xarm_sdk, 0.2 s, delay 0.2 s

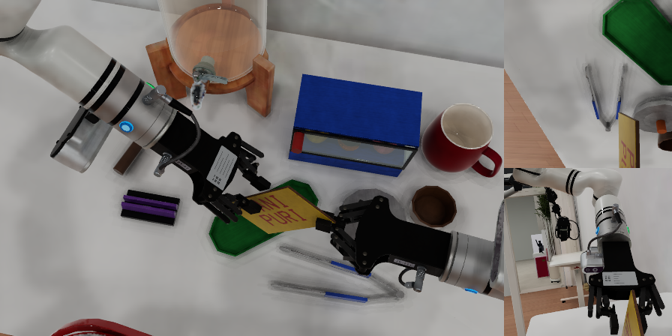R 296 -91 192, 21 97 -14, 97 -23 -11, 3. L 319 -2 196, -24 -77 -60, 97 -22 -11, 26. Camera 115 -27 754, 39 5 -92, 12 -99 0
right.set_servo_cartesian([295.9, -90.5, 191.7, -143.0, -79.7, 40.3])
right.set_gripper_position(50)
left.set_servo_cartesian([318.7, -2.4, 196.2, -169.8, 52.7, 85.3])
left.set_gripper_position(378)

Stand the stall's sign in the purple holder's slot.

right.set_servo_cartesian([296.3, -90.7, 191.9, -142.8, -79.7, 40.1])
right.set_gripper_position(0)
left.set_servo_cartesian([315.9, -6.8, 193.7, -169.8, 52.8, 85.3])
left.set_gripper_position(0)
